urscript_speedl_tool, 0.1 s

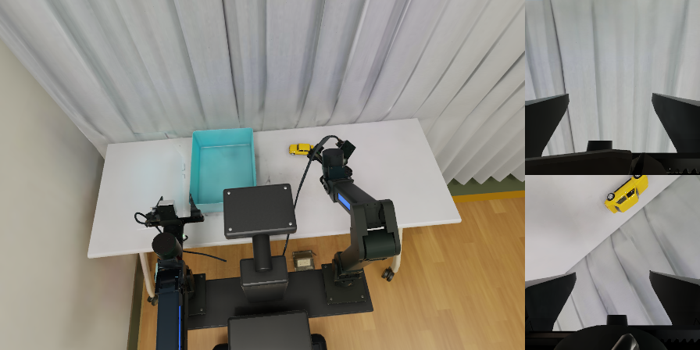R 218 925 587, 9 58 81, -78 -46 42, 84. L -280 856 396, -10 7 99, -100 -2 -10, 84. Camera 1115, -1 87 49, 100 1 0

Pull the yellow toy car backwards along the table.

speedl(in_tool([-0.001, 0.024, 0.109, 0.31, 0.41, 0.56]), a=5) # right
rq_move(0) # right
speedl(in_tool([0.000, 0.000, 0.000, 0.00, 0.00, 0.00]), a=5) # left
rq_move(0) # left
